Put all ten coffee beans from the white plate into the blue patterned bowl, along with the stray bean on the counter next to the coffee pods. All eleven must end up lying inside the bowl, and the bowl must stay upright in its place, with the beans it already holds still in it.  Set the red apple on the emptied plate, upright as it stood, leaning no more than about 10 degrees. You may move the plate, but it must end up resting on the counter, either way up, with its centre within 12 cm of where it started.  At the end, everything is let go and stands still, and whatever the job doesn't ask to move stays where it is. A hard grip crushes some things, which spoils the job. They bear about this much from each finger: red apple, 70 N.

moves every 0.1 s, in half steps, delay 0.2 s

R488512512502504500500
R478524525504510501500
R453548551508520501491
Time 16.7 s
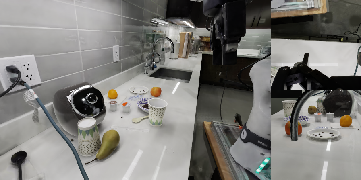C524 R551519320512596476467481408088e661460337

R435570574510528502491
R419588592514536500486
R411598603514540500493
R407602606516542499488
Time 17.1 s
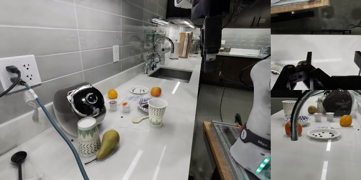C524 R541528330507597479455484412075e655457336

R407602606516542499494
R405602604518542499488
R403600603518542499493
R403600603518540499488
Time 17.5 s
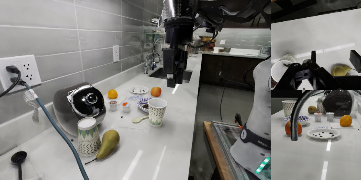C524 R529541344503599483440488421064e643453336

R401598603516540499493
R397594604516542499487
R393592603516542499493
R391590603516542499488
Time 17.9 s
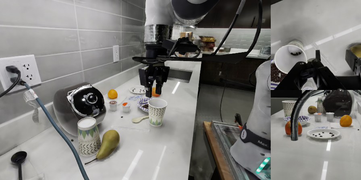C524 R516556359500600491425494434050e626449340

R389590601516540501494
R395584594514538500490
R402578587512536500495
R414566575510530500492
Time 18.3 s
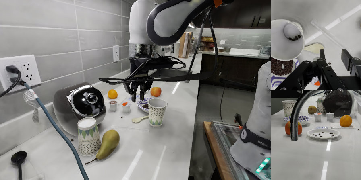C524 R502570374498600500413498451037e607450347

R424554564510526502500
R441538551508520501500
R454526541506516501500
R471512528506510501500
